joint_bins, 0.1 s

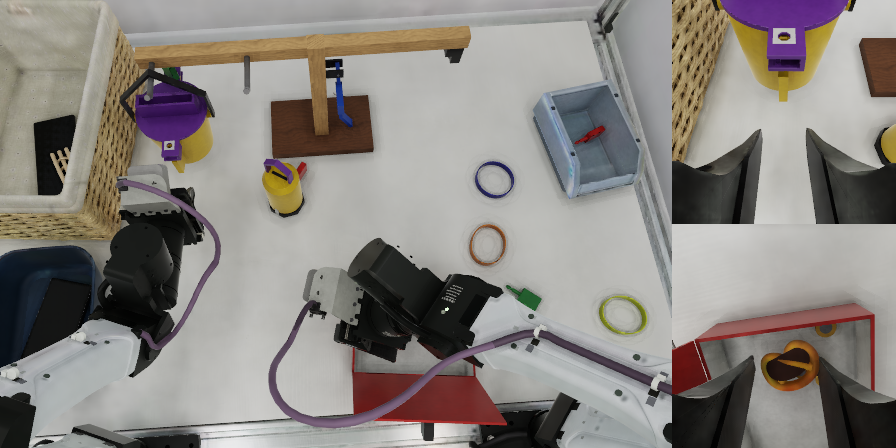R joints 50 85 46 -25 -13 -22, 172 -60 61, 12 46 -88, 97 -25 0, 47. L joints -21 86 23 50 -21 -6, 376 224 114, 97 1 -24, 1 -100 1, 32. Camera 68 -4 811, 33 -1 -94, -7 -100 -1

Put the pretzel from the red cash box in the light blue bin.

128 128 128 128 128 128 131 128 128 128 128 128 128 102
